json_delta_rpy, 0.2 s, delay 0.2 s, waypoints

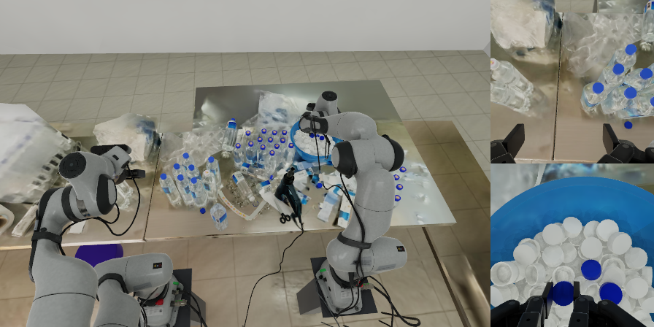R 737 -424 113, 21 -3 -98, -15 -99 0, 27. L 349 439 393, 45 0 -89, 0 -100 0, 90. Camera -200 24 1236, 56 -3 -83, -8 -100 -1

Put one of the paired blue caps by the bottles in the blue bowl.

{"right": {"position": {"x": -4.2, "y": 0.4, "z": 1.5}, "rotation": {"roll": 0.0, "pitch": 0.0, "yaw": 0.2}, "grip": 0.00}}
